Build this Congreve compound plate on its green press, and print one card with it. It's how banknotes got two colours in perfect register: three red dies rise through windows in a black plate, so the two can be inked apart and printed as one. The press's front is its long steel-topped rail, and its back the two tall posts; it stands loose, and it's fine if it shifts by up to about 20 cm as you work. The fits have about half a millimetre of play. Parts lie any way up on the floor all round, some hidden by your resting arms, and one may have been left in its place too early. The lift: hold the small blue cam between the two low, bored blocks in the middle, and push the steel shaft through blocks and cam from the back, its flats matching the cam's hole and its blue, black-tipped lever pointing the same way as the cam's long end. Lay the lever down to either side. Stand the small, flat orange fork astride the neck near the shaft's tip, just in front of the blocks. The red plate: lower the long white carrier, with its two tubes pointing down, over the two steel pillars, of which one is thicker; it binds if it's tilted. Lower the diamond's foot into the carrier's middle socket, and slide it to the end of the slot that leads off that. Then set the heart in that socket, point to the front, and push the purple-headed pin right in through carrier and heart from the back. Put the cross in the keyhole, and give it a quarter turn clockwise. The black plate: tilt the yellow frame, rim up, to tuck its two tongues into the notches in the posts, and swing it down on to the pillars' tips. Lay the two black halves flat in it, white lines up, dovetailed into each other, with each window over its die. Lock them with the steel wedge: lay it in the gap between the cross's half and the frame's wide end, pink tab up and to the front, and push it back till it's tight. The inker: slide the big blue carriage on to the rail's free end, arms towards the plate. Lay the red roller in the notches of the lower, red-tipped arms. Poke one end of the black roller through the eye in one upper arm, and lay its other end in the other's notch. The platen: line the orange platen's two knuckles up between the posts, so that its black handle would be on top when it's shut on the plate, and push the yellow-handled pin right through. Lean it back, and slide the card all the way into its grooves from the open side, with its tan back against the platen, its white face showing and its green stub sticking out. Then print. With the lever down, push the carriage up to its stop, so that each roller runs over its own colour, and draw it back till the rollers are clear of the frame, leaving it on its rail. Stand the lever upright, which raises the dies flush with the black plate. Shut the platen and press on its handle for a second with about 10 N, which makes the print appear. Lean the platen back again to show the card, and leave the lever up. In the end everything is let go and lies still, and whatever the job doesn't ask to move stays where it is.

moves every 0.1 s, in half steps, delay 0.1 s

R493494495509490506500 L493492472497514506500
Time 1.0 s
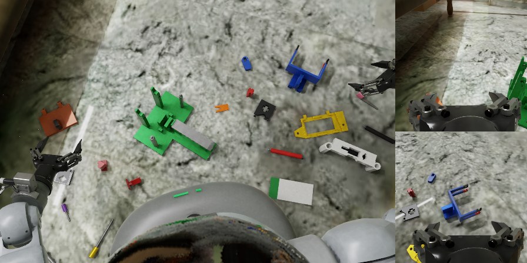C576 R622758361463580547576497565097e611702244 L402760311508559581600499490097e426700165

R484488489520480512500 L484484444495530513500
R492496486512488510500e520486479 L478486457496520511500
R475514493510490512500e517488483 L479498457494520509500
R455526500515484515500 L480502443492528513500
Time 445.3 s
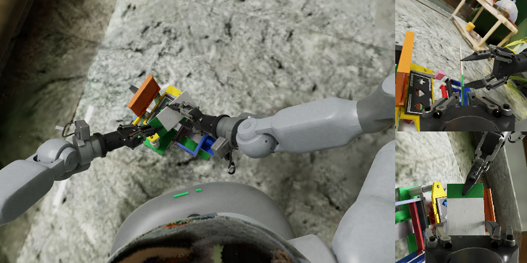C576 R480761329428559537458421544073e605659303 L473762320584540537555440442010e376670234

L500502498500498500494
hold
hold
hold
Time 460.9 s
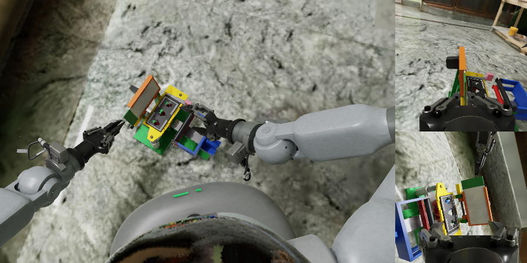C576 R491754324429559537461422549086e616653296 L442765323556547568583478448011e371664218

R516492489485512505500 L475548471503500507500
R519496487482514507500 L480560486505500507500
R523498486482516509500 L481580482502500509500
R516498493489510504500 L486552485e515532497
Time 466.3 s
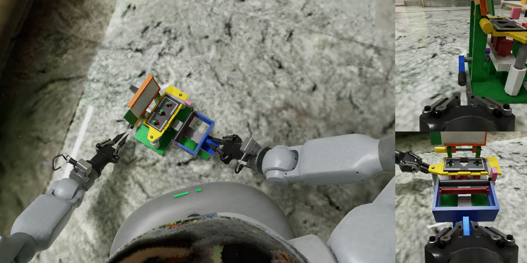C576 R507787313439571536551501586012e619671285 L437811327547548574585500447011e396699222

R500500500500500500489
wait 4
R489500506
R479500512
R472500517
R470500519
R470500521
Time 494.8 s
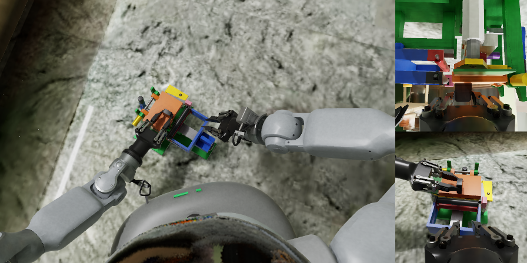C576 R504769324439575527541500591022e622659288 L477776335553525581415507553031e393696224

L491476504481500470500
L489478506481500472500e496498479
L489478506481500472500e498502477
L484478507481500470500
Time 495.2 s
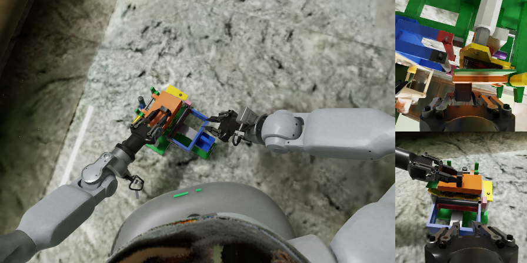C576 R504769324439575527541500591022e622659288 L476771336558524578420532551031e391694222

L484480507481500470500
L484480509481500470500
L484482509483500470500
L482484511483500472500
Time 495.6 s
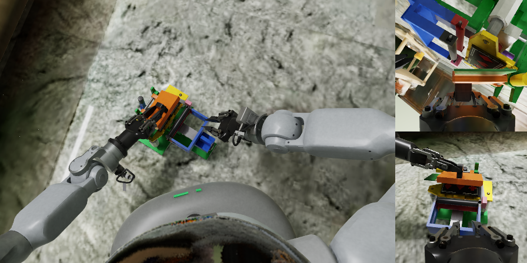C576 R504769324439575527541500591022e622659288 L473767338563521575430556544031e390693221

L482486511481500472500
L481486513481502470500
L481486513481502470500
L479490512481500470500
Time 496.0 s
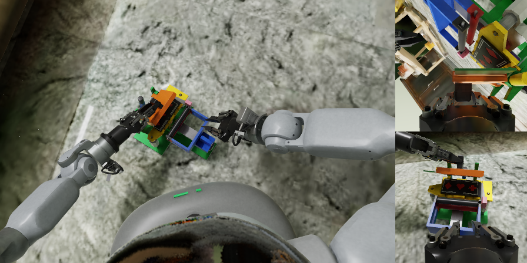C576 R504769324439575527541500591022e622659288 L469764340568517572444575535031e390693222

L479490512483500470500
L479492514483500470500
L479492514481500470500
L479494514481500470500
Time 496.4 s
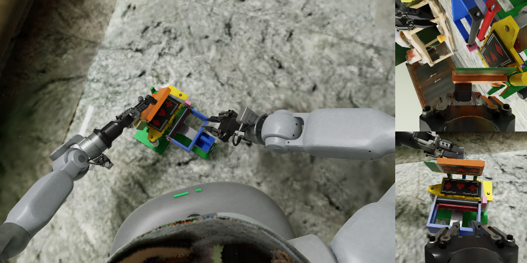C576 R504769324439575527541500591022e622659288 L465762342571511570462589524031e392695224

L479496514481500470500
L479498514481500470500
L477500514481500470500
L477502514482500468500
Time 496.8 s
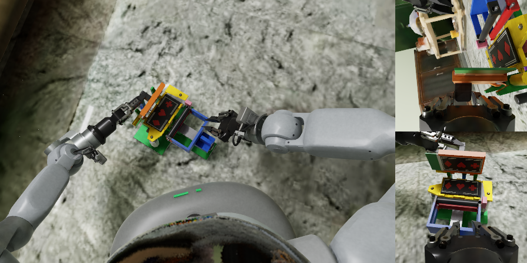C576 R504769324439575527541500591022e622659288 L460761345573506569482598510031e395696228

L477502516482500468500
L479504514483498472500
L484504511486498477500
L486504510490500480500
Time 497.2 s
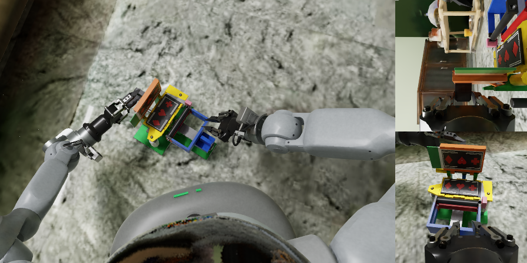C576 R504769324439575527541500591022e622659288 L456762348573500569503600497031e399699232

L488504510489500482500
L488504510489500482500
L488502510489500482500
L488502508492500486500e507496528
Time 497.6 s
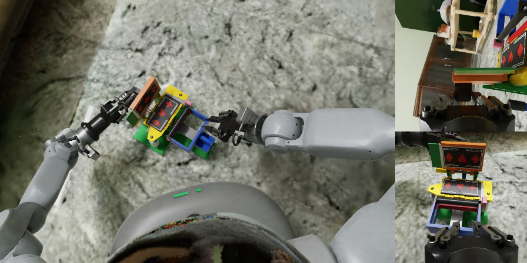C576 R504769324439575527541500591022e622659288 L454763349573496568516598489031e403700237

L495500505497498493500e499492518
hold
hold
hold
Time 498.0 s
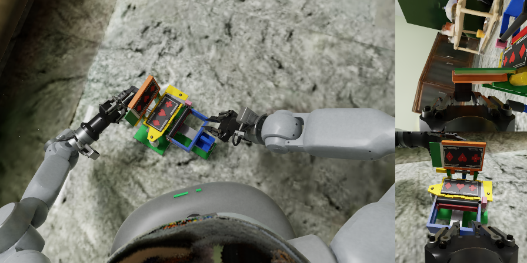C576 R504769324439575527541500591022e622659288 L453764350572494569520597487031e404700240

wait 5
L500498500
L500500500
L500500500500500500514
L500500500500500500510
L500500500500500500507
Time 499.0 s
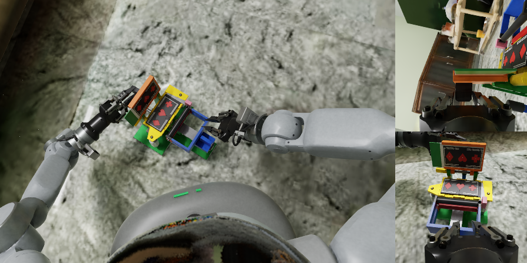C576 R504769324439575527541500591022e622659288 L453763350572494569520597487036e404700240

L498504498
L498504498
L498504498
L493506493
L486506487
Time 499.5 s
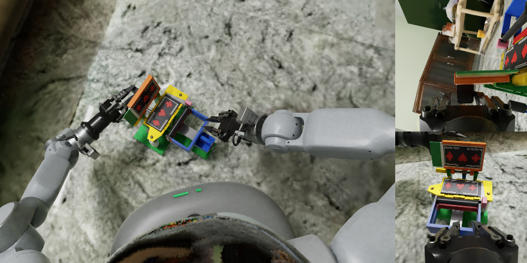C576 R504769324439575527541500591022e622659288 L453763350572493569521597488040e403700240

L478508478e484488501
L473508472e480484498
L475508471
L476506475
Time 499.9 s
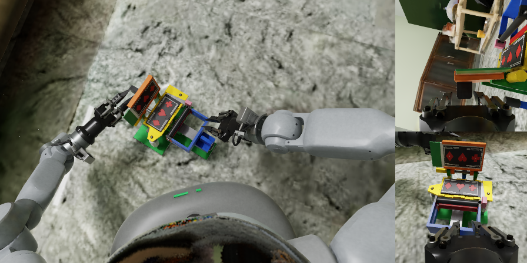C576 R504769324439575527541500591022e622659288 L449763347572493569521597488040e401698239

L478508476
L482510478
L485508481
L489508484e491490504
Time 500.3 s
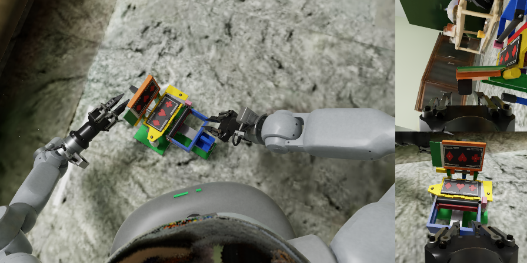C576 R504769324439575527541500591022e622659288 L445763343572493569521597488040e399697238

L489508484e491490506
L490506486
L486504487
L489504492
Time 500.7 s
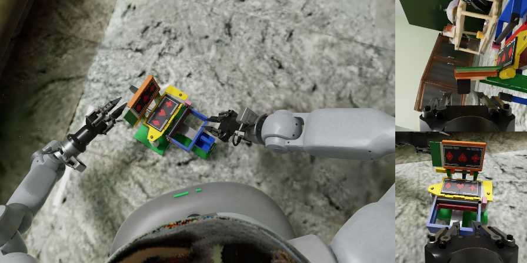C576 R504769324439575527541500591022e622659288 L443764341572493569521597487040e397696238

L497506493
L499508494
L501506494
L501506494
L503506494
L501506496
L501506496
L501506496
L501506496
L501506496
L501506496
L501506496
L501506496
L501506496
L501504496
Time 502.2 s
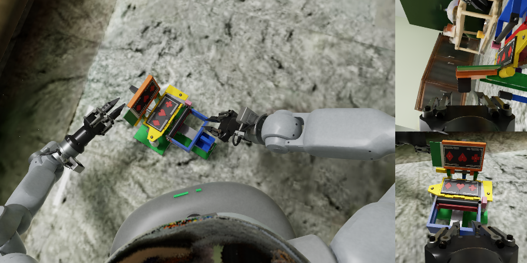C576 R504769324439575527541500591022e622659288 L442764340572493569521597488040e397695237

hold
hold
hold
hold
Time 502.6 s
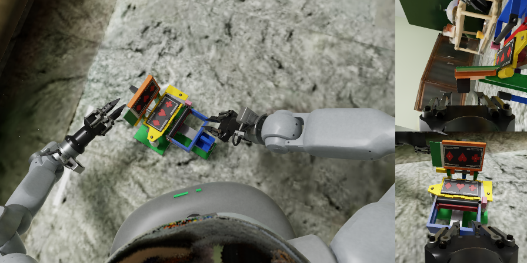C576 R504769324439575527541500591022e622659288 L442764340572494569521597487040e397695237

hold
hold
hold
hold
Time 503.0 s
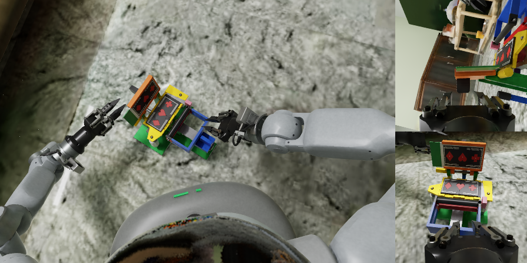C576 R504769324439575527541500591022e622659288 L442764340572494569521597487040e397695237

done
